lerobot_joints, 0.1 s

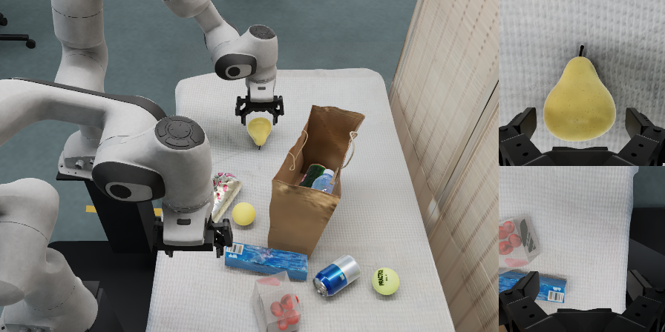R joints -1 -40 1 -154 0 114 45, 329 -247 289, -2 -1 -100, -100 -1 2, 85. L joints 4 11 9 -143 -3 154 57, 456 355 63, -1 1 -100, -100 -4 1, 85. Camera 444 -735 1108, -1 66 -75, 100 2 0
{"right_j1.pos": -0.6, "right_j2.pos": -39.7, "right_j3.pos": 1.0, "right_j4.pos": -154.3, "right_j5.pos": 0.3, "right_j6.pos": 113.7, "right_j7.pos": 44.6, "right_grip.pos": 100, "left_j1.pos": 3.7, "left_j2.pos": 11.3, "left_j3.pos": 8.8, "left_j4.pos": -143.4, "left_j5.pos": -2.8, "left_j6.pos": 154.2, "left_j7.pos": 57.2, "left_grip.pos": 100}

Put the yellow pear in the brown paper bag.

{"right_j1.pos": -0.6, "right_j2.pos": -39.7, "right_j3.pos": 1.0, "right_j4.pos": -154.3, "right_j5.pos": 0.3, "right_j6.pos": 113.7, "right_j7.pos": 44.6, "right_grip.pos": 100, "left_j1.pos": 4.3, "left_j2.pos": 12.7, "left_j3.pos": 8.2, "left_j4.pos": -143.3, "left_j5.pos": -5.0, "left_j6.pos": 156.0, "left_j7.pos": 58.6, "left_grip.pos": 100}
